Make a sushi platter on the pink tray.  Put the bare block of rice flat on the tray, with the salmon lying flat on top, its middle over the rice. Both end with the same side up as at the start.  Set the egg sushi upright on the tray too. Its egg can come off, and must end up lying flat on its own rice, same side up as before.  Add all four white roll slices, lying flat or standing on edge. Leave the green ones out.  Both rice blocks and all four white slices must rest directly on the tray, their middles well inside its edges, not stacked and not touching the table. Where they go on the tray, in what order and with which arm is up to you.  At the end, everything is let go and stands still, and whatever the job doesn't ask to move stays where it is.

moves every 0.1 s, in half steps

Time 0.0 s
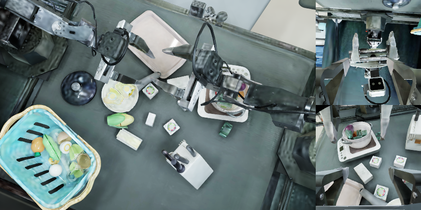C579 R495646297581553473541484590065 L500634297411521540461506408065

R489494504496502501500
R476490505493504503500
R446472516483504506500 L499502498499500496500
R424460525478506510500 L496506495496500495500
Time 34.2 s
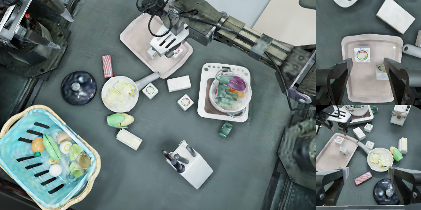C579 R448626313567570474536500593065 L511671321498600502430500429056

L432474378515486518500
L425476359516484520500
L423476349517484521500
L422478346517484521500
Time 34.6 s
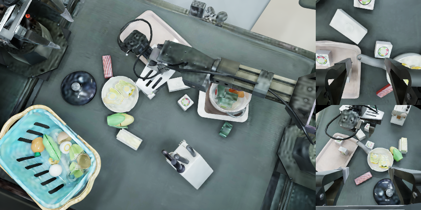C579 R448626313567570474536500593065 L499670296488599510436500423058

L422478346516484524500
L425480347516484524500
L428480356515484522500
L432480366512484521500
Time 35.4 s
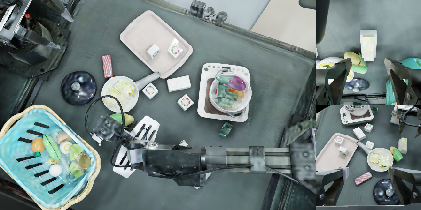C579 R448626313567570474536500593065 L480670253467593519449499414058

L480520486503498507500
L486520497
L493514498
L497508499
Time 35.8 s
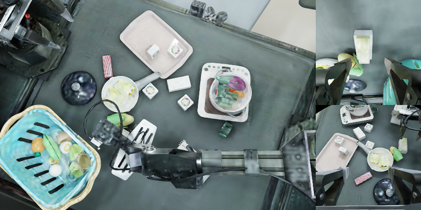C579 R448626313567570474536500593065 L478673252465592520449499414058

hold
hold
hold
hold
L499496498
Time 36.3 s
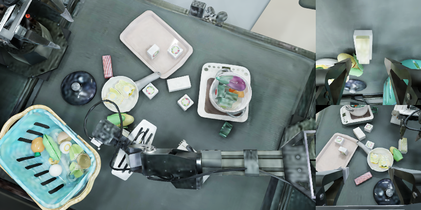C579 R448626313567570474536500593065 L478673252465591520449499414058

L499494498
L498496507
L498498516
L495514521
L497530525
L498540522
L501546519
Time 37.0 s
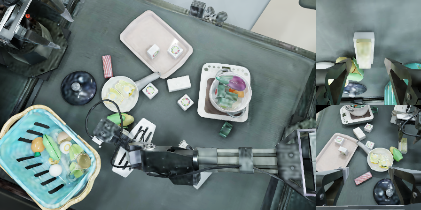C579 R448626313567570474536500593065 L477679253464591519450499414058

L501540513
L500532511
L500518511
L501512508
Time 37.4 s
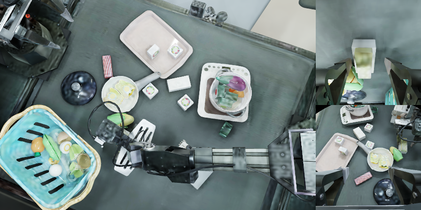C579 R448626313567570474536500593065 L477684254464591519450499413058

L502500512
L501494515
L499492515
L501494515
L501494513
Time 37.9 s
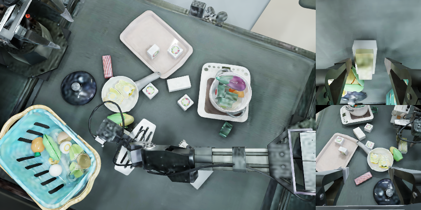C579 R448626313567570474536500593065 L477684254465591519450499414058

L501494513
L501494513
L499492513
L500494511
L498492507
L497492503
